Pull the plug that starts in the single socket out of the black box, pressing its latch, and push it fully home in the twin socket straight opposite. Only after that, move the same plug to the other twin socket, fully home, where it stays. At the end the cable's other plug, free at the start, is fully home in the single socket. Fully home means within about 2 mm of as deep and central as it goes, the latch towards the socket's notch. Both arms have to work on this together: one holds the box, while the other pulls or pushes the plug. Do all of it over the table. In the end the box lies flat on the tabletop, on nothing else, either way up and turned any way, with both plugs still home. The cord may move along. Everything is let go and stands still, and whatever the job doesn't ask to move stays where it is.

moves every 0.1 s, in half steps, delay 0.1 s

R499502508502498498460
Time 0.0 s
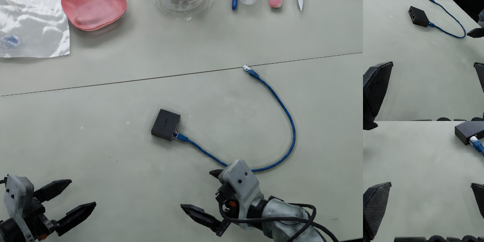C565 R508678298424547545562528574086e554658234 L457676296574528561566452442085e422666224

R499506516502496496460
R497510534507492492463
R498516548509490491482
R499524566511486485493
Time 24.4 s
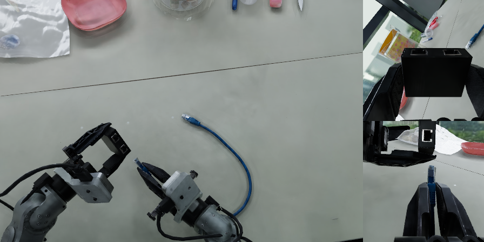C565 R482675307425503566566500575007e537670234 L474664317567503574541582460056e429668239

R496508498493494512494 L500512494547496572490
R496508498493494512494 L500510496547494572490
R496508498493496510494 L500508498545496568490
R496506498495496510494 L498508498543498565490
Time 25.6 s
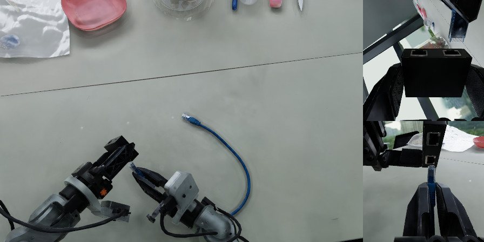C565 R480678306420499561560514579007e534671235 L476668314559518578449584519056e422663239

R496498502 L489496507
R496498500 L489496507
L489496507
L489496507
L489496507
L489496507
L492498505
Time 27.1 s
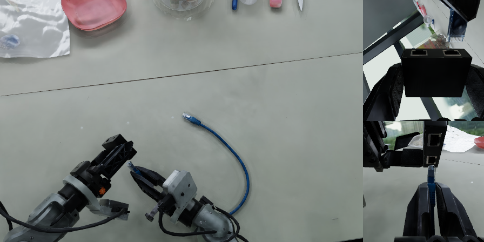C565 R479677306420498560559516579007e534671236 L475668315558518579448583520056e422663239

R494494504
R494494506
R494494506
R494496506
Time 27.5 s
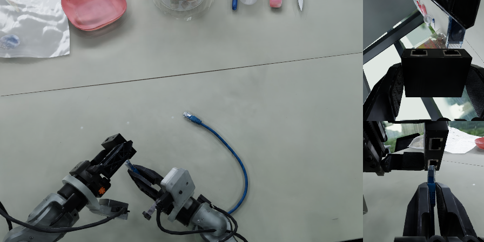C565 R478676307420498560559518579007e533671236 L475667315558517579448583520056e422663239

R494496506
R498496506
R500500504
R500500502
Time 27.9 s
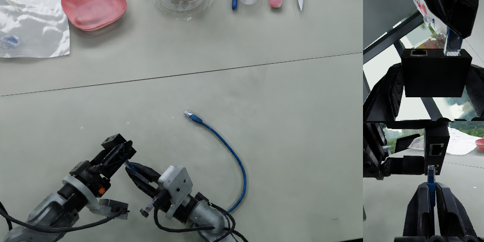C565 R477675307420498560559518579007e533671237 L475667315558518580448583520056e422663239

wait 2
R500500504
R500500506
R498502506
R498502506
R498502506
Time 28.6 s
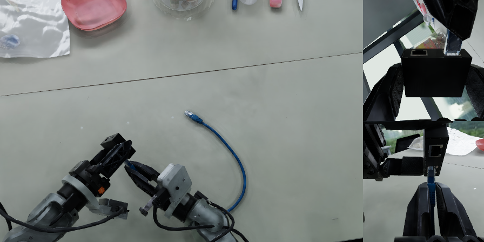C565 R476675308420498560559518579007e532671238 L475667315558517580448583520056e422663239

R498500506
R498498504
R498494506 L504504496498502500490
R496490506502500500494 L509508493
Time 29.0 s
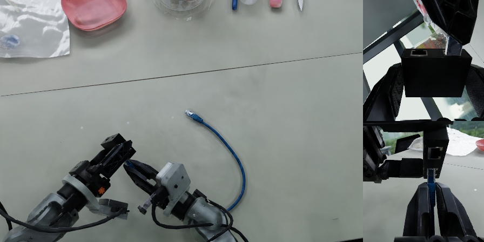C565 R476675309420498560559518579007e532671238 L475667315558517580448583520056e422663239

R493484508504500502494 L513512489496504500490
R491478507506500504494 L515516485494506500490
R491472509508500505494 L520520479492510501490
R491466511510500505494 L524526474490512503490
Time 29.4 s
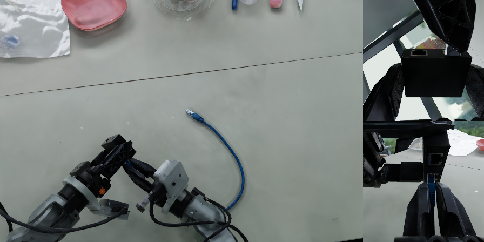C565 R475674309420498560559518579007e532671239 L475668315558517580448583520056e422664239

R491464509512500507494 L526526472490514501490
R491462509512500507494 L528528470488514501490
R493464508512500507494 L528528470488514501490
R493464508512500507494 L528528470488514501490
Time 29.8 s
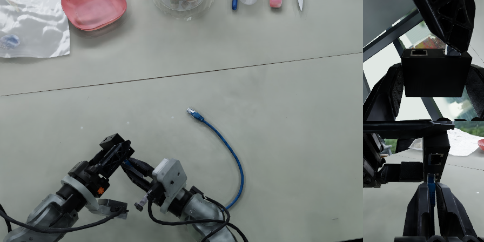C565 R474674309420498559558518579007e531671240 L474667315557517580447583520056e422663239

R493464508512500507494 L530528470490514501490
R495464508512500507494 L530528470490514501490
R495464508512502507494 L530526470490514501490
R495462508512502507494 L530526472490514501490
R495462508512502507494 L530526470490514501490
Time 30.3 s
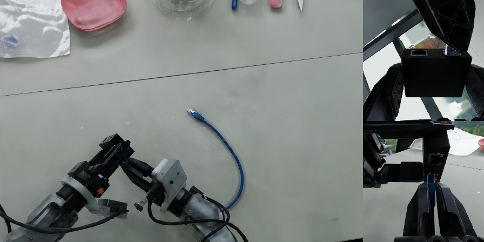C565 R474674309419499559558518579007e531671240 L474668315557517581448583519056e422663239

R495464508512500507494 L530528470488516501490
R495464508514500507494 L530528470488516501490
R495464508514500507494 L530528470488516501490
R495464508514502507494 L530528470490514501490
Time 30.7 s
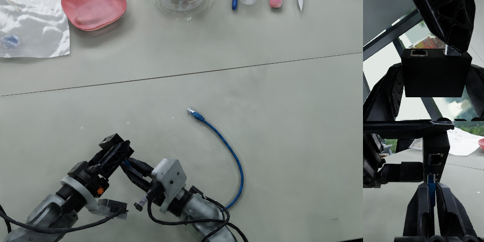C565 R474674309419499559558518579007e531671240 L474668315557517581448583519056e422663239

R495464508512502507494 L530526472490514501490
R495464508512502507494 L530526472490514501490
R502478504506504504494 L521516484494510502490
R506494498500506500494 L512506495498506500490
R510504495496506498494 L502496504500502500490
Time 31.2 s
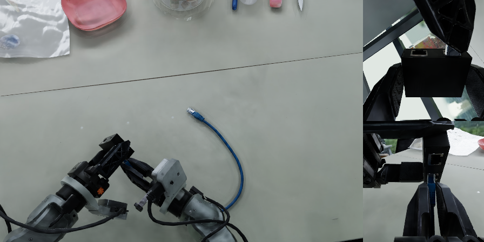C565 R474674309420499559558519579007e531671240 L474668315557517581448583519056e422663239

R513512493494502494494 L489486513504496500490
R513514489496500494494 L487482515504494498490
R515518489495500492494 L483478517506492498490
R517520489494500494494 L485480515506494498490
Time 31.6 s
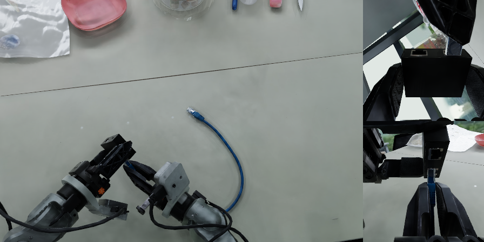C565 R476675308421502561561519577007e533671238 L474667316557517580447583520056e422663239

R515516489494500494494 L491484511504496498490
R513512491496500496494 L493486508
R511508493496500496494 L495488508
R508506497 L498490506
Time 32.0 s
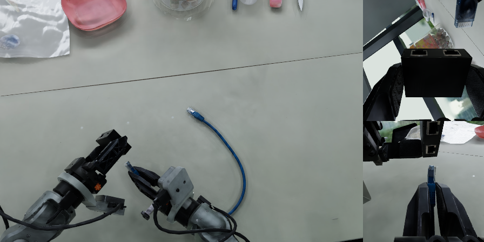C565 R478678306421506561561520577007e534670236 L473666317556516581447582520056e422663240

R508506499 L498490504
R506504500 L498492504
R506504500 L498492504
R506504500 L500492504
R506504500 L500492504
R506502500 L500492504
R506502500 L500492504
R506502500 L500492504
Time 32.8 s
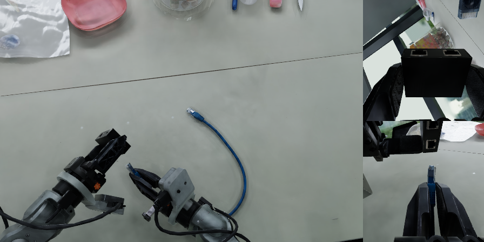C565 R478678305421508561561520577007e535670235 L473666317556516582447582520056e422663240

R504502500 L498494502
R504502502
R504502502
R504502500
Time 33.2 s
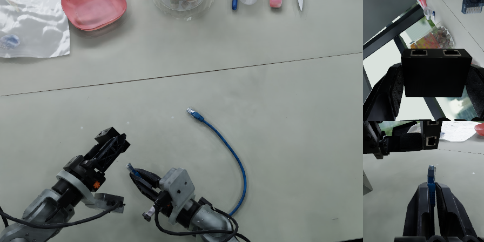C565 R478678305421508561561520577007e535670235 L472665317555515582447583520056e422663240

R504502502
R504502502
R504502500
R504502502
R504502502
R504502500
R504502502
R504502502
R504502502
R504502500
R504502500
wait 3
R506492500502500500494 L504504498
R508484499504498502494 L506506496
R514470495508498507494 L511512491498504502490
R519462491511498509494 L515518485496506502490
R517462493511498509494 L515520485494506502490
